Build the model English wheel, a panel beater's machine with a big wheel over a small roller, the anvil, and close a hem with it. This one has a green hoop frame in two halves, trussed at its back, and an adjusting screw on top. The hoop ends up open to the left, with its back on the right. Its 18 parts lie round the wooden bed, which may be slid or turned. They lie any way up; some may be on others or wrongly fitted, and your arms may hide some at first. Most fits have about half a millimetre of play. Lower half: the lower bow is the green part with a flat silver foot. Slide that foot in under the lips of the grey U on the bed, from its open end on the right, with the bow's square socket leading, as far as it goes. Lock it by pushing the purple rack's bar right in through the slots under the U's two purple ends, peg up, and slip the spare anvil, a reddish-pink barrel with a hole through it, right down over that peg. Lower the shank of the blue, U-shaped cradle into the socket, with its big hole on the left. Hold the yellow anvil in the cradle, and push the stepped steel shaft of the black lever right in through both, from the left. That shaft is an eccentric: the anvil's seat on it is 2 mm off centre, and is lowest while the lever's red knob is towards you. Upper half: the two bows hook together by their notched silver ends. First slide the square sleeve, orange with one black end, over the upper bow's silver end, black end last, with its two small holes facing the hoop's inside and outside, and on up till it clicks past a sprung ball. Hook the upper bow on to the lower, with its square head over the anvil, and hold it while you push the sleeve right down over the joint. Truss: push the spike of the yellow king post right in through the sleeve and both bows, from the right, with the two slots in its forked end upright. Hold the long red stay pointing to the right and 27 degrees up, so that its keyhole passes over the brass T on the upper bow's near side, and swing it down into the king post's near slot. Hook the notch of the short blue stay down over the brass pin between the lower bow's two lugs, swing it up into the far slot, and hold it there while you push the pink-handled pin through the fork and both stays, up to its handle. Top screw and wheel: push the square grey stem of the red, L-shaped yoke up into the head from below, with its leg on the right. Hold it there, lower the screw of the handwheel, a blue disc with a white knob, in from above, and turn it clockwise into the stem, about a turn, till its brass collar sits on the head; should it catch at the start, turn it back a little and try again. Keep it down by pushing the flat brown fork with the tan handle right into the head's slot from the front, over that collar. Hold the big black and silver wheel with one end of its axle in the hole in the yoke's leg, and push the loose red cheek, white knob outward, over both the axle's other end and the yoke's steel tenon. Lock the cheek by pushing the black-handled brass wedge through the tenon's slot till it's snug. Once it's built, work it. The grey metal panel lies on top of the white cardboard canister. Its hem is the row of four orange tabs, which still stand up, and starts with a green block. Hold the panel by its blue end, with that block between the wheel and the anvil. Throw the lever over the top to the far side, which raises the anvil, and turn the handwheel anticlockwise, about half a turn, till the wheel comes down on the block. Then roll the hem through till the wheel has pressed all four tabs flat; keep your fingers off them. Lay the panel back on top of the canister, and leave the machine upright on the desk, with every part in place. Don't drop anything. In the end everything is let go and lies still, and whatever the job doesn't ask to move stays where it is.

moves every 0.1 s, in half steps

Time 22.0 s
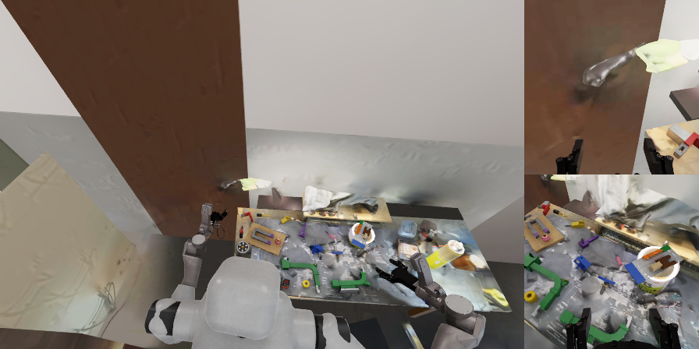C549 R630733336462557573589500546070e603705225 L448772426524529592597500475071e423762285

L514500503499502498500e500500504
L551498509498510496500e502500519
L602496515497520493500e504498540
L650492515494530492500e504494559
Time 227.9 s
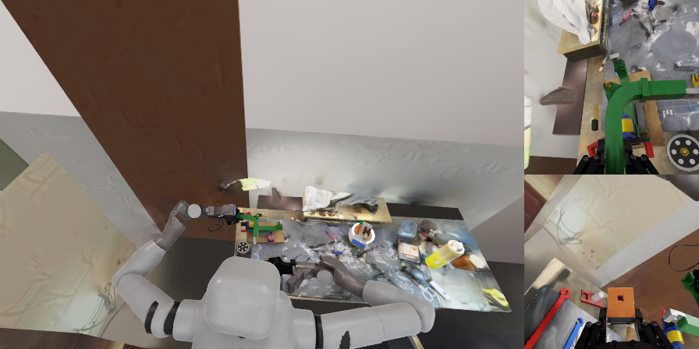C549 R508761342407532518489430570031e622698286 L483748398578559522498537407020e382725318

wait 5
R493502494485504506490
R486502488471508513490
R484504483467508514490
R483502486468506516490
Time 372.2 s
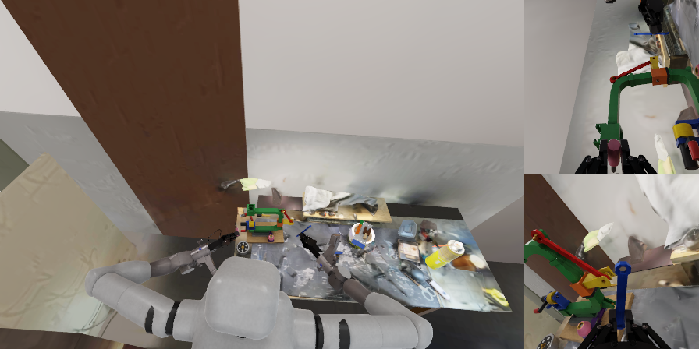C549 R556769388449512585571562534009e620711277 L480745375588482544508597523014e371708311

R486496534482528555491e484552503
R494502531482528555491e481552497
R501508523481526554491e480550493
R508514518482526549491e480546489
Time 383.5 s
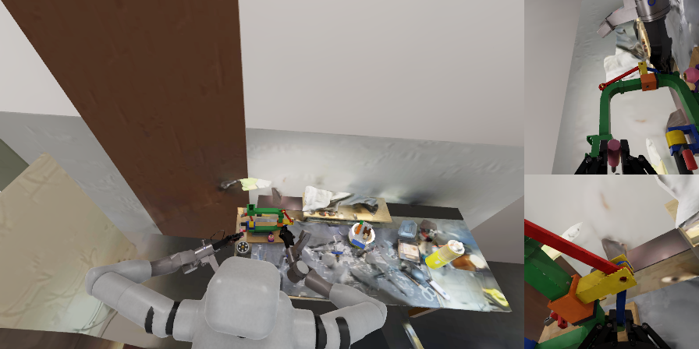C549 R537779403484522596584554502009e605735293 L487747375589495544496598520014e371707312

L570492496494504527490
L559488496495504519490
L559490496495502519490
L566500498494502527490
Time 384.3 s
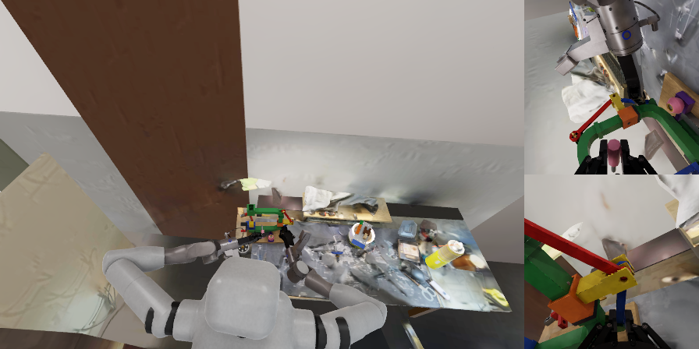C549 R537779403484522596584554502009e605735293 L511750375585532541461592509014e380706326

L559500496496504521490
L565512500492504527490
L558502504495502519490
L559508505496502521490
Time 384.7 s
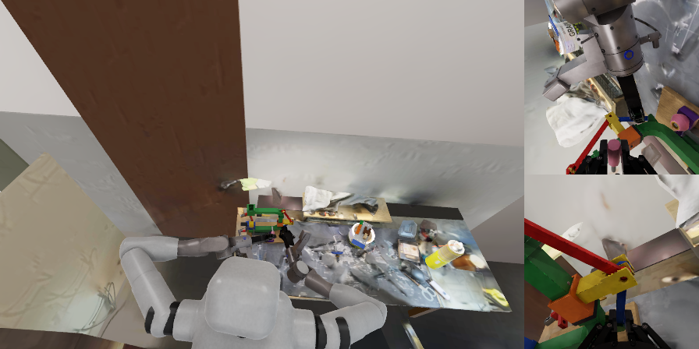C549 R537779403484522596584554502009e605735293 L523753374579549537446584505014e391705337

L562520508494502527490
L557508506498502520490
L554514510496502521490
L560524514492502527490
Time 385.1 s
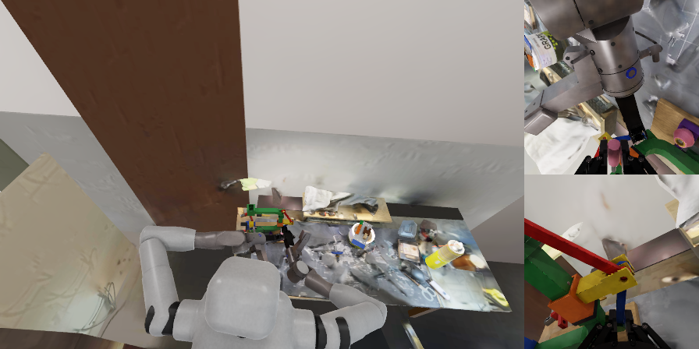C549 R537779403484522596584554502009e605735293 L534759375569565533431572502014e406703347

L551514513496502521490
L542512517497502519490
L536520517496500521490
L536514517496500517490
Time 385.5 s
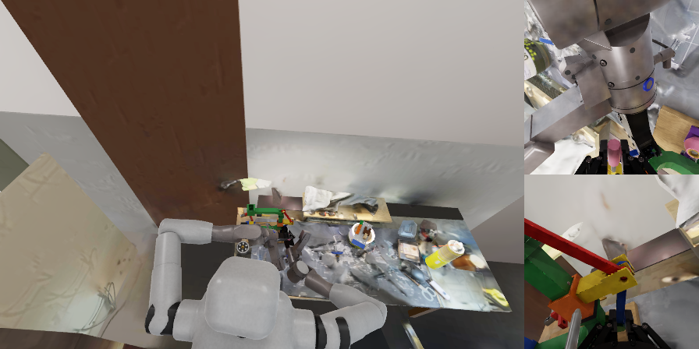C549 R537779403484522596584554502009e605735293 L542763378558575530421561500014e421700353

L530512513497502514490
L516506513499500509490
L510504513499500507490
L506508515497500508490
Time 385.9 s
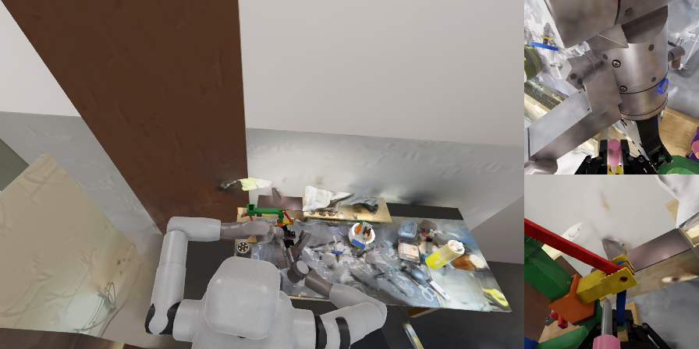C549 R537779403484522596584554502009e605735293 L545765380553580528417555500014e428699354

L509506516499500507490
L508506514499500507490
L507506512499500507490
L507506512499500507490
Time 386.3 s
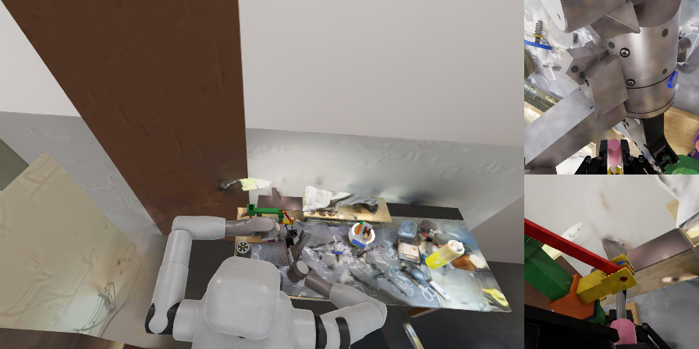C549 R537779403484522596584554502009e605735293 L547766382549583527414551499014e433698354

L507506510499500507490
L503504507
L500502504
hold
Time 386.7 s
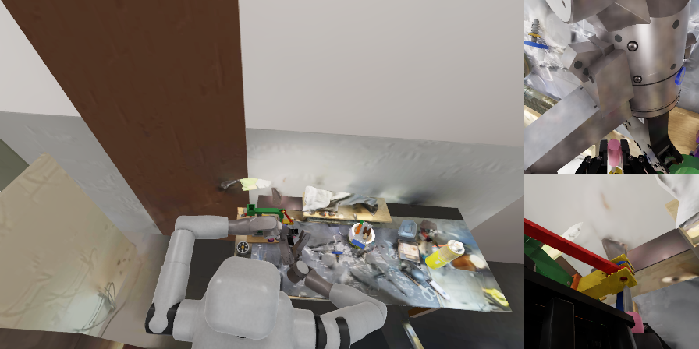C549 R537779403484522596584554502009e605735293 L548767383547584527413549499014e435698354

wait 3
L499500503
L500498504497498499490
L499498507
L501498508
L499498509
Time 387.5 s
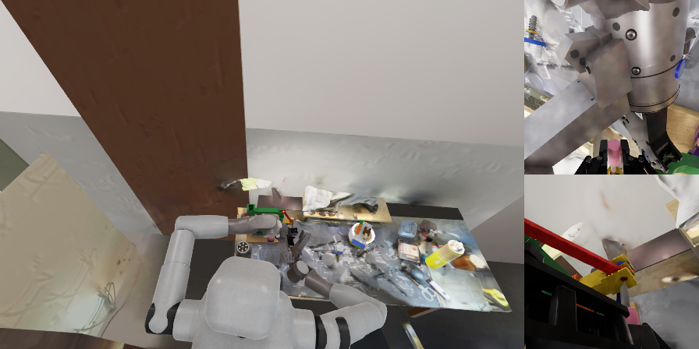C549 R537779403484522596584554502009e605735293 L547767385547585526413549498014e435697354

L502498510
L504498514
L503498516
L501498513
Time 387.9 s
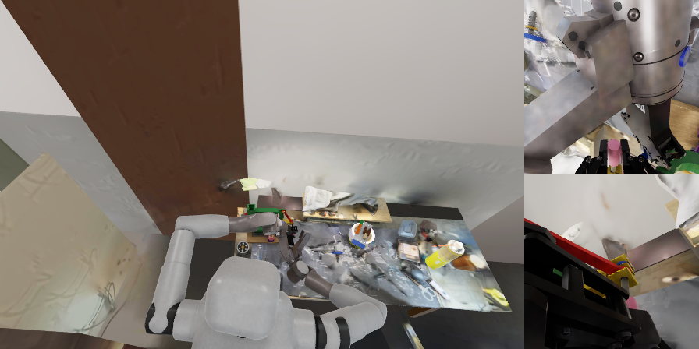C549 R537779403484522596584554502009e605735293 L547767387547584526413549498014e436697354

L499498513
L500500515
L499500513
L499498513
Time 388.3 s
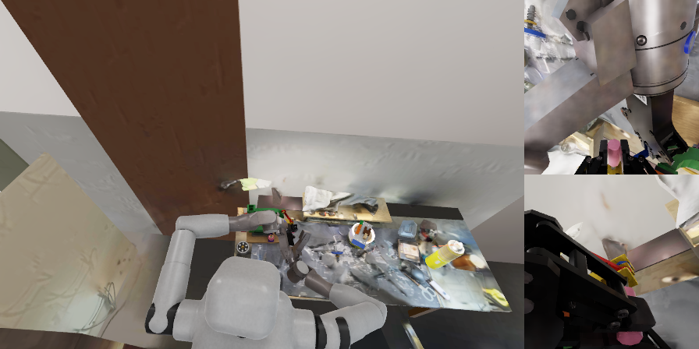C549 R537779403484522596584554502009e605735293 L547767389547584526413549498014e436697354

L500500515
L500500515
L498498516
L498498516
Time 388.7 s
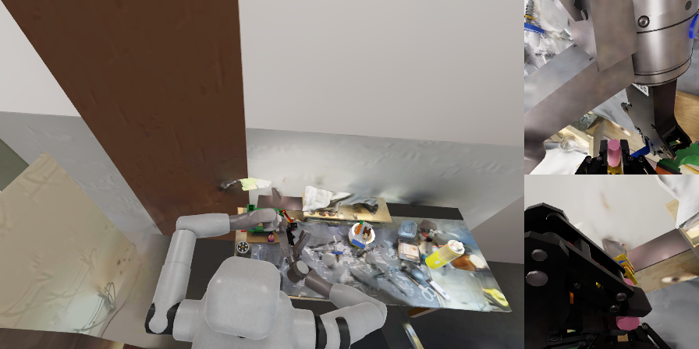C549 R537779403484522596584554502009e605735293 L547767392547584526413549498014e437697354

L497498514e500510500
L498500510e499510498
L500500504
hold
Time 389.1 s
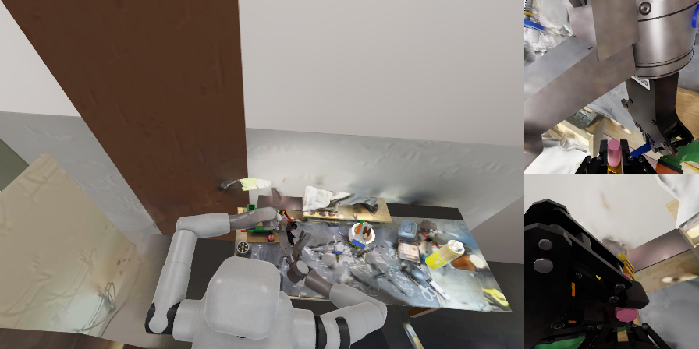C549 R537779403484522596584554502009e605735293 L547766393547584526413549498014e437698354

hold
R502502499500500500514 L499500503500500500514
R504502498 L498500501
R504502498 L498498501500500500510
R504500498500502500496 L499496498
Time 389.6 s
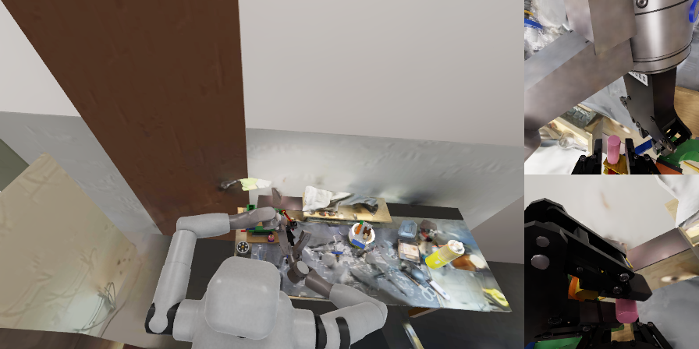C549 R537780402484522596584554502021e605734293 L547767393547584526413549498026e437698354

R502500499500502500494 L499496498
R499498498500500500495 L501496497
R502492495 L496488495
R506488489 L492480492
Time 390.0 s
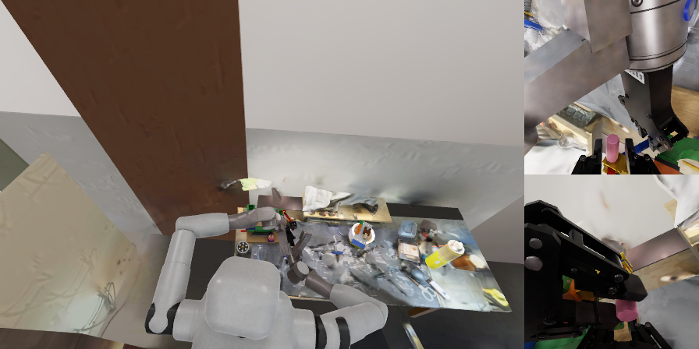C549 R537779401484522596584554502016e605734293 L546766393547585526413549498026e436698354

R512486486 L491474493
R511484485 L490472491
R513482484 L488472492
R513482484 L488472492
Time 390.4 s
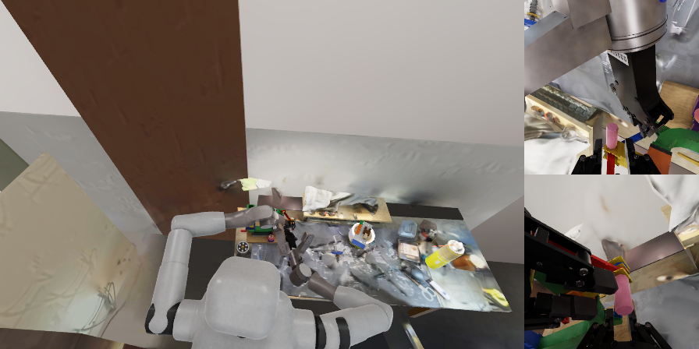C549 R539777398484523596584554502016e608731290 L543761391547585526413549498026e433696354

R509488492 L493480494
R504494498 L499490498
R501496502
R501496502
R501496502
R501496502
R501496502
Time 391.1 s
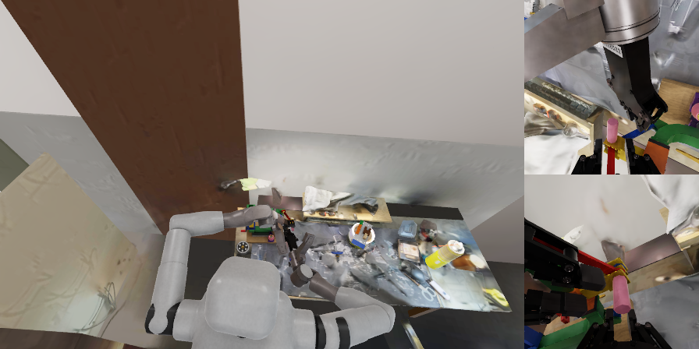C549 R540776397484522596584554502016e609731290 L543759391547584526413549498026e431695354

R501496502
hold
hold
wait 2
L472494501494494496500
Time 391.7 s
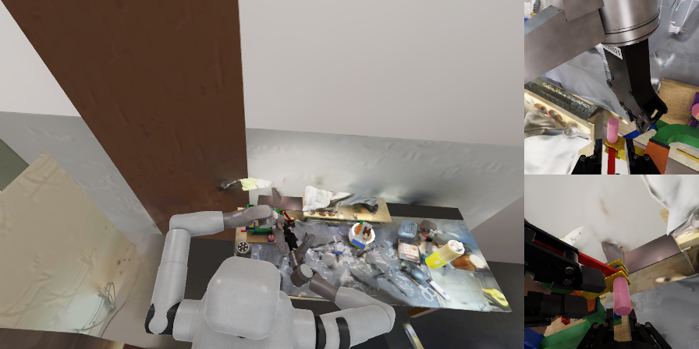C549 R540775397484522596584554502016e609731290 L542759391547584525413550497026e430695354

L442486503487486490500
L455492506492490492500
L455494495491492495500
L444492485488488492500
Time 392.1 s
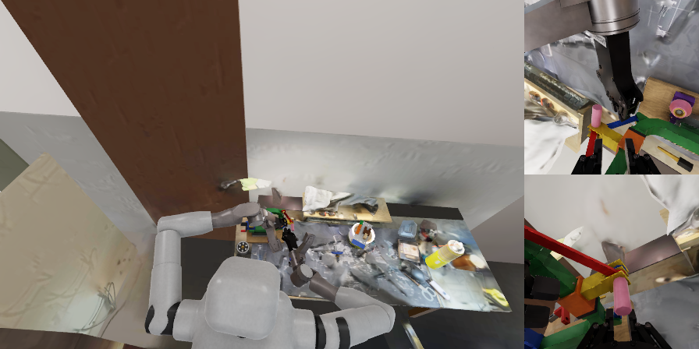C549 R540775397484522596584554502016e609731290 L532756391550583523417554487026e419695352

L429490491487484490500
L430492484485486491500
L429492482486484488500
L429494482486484488500
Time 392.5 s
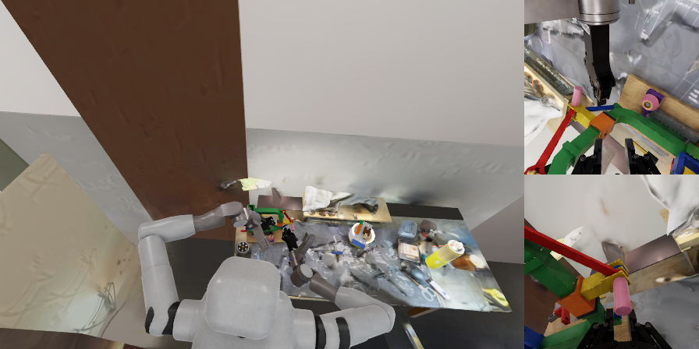C549 R540775397484522596584554502016e609731290 L518754388554581521424558472026e403697347

L429498480485486489500
L429496482485484489500
L430498484485484491500
L431500486485484489500
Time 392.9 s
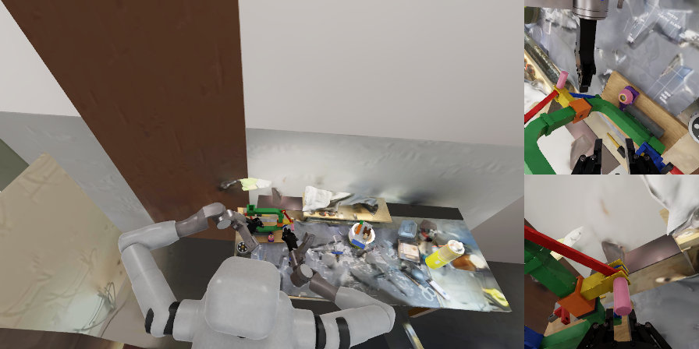C549 R540775397484522596584554502016e609731290 L505753385557580519431560459026e391698339

L429500487484482487500
L436504488486484488500
L437506490485482489500
L431508492482480488500
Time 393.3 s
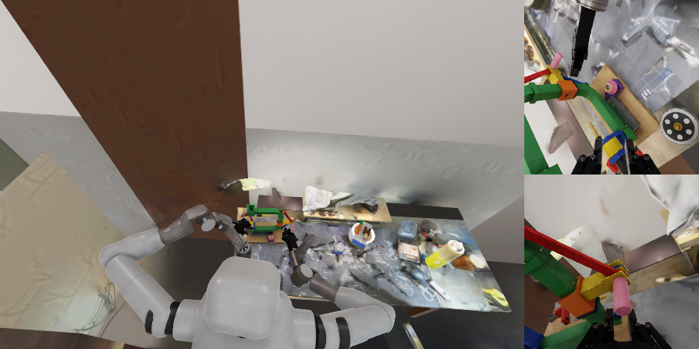C549 R540775397484522596584554502016e609731290 L490752382563576518444560442026e379699327

L445508498487484490500
L444512500485484489500
L437514501478480485500
L451514508485484491500
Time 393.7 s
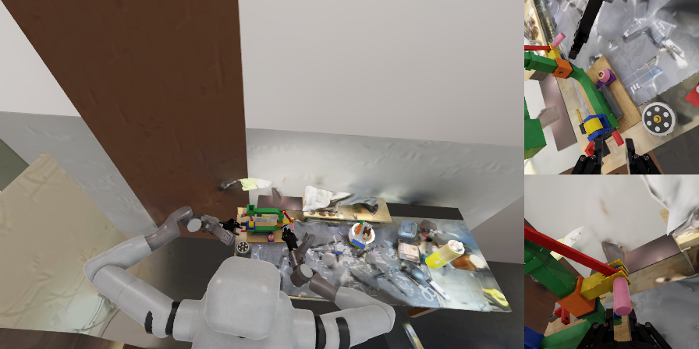C549 R540775397484522596584554502016e609731290 L479754382567572517458556429026e372699317

L453518513487484490500
L447520514481478486500
L435532526477472486500
L443534529476474484500
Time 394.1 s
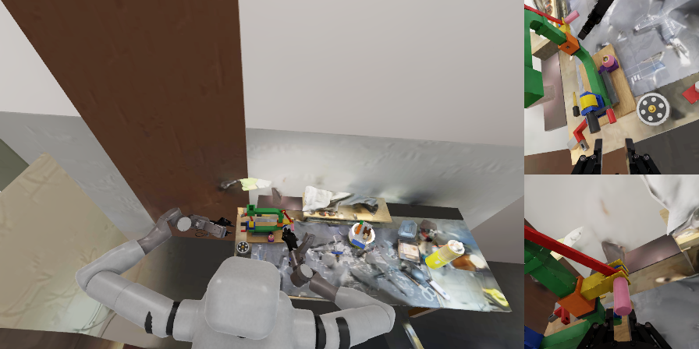C549 R540775397484522596584554502016e609731290 L469757386572567518475550417026e369699311

L450542536476476484500
L455546543477474486500
L467550549477474486500
L474552552476476484500
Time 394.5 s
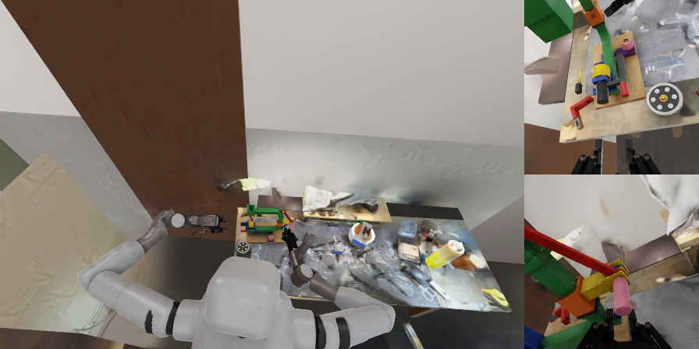C549 R540775397484522596584554502016e609731290 L461764396576561521497537407026e370701313

L485536530485486491500
L492538532488486492500
L500544546484482487500
L497542538485486491500
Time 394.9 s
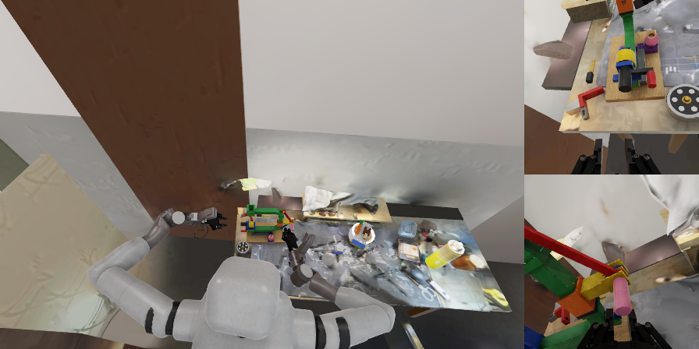C549 R540775397484522596584554502016e609731290 L460771404578557524510527404026e374706318

L503542538486486493500
L511546547483484490500
L513546545483486490500
L518546542485486491500
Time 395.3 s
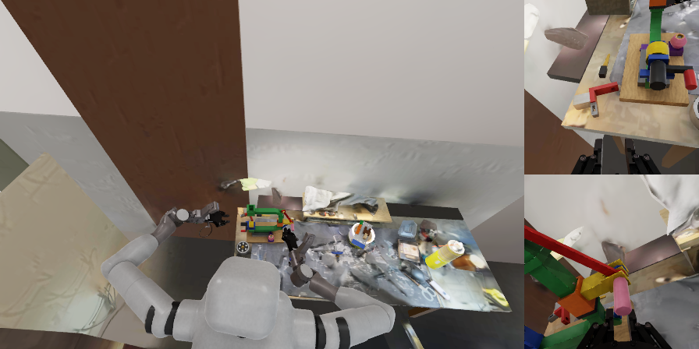C549 R540775397484522596584554502016e609731290 L462778413580554527522515404026e380711324

L522544543487484490500
L526540535488488492500
L518534527490490496500
L519526520491492495500
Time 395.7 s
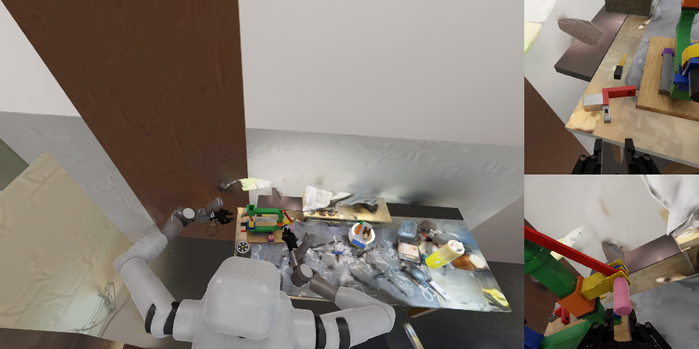C549 R540775397484522596584554502016e609731290 L467784420580552530531506405026e386716330

L517522514494494496500
L515520509495496498500
L512516508497496497500
L511514506497496497500
